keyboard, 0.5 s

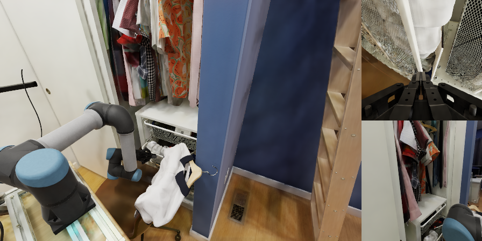R -194 877 864, 91 32 24, 25 -93 28, 1. Camera 636, -1 56 83, 100 1 0

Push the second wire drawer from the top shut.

> f5 w1 x1
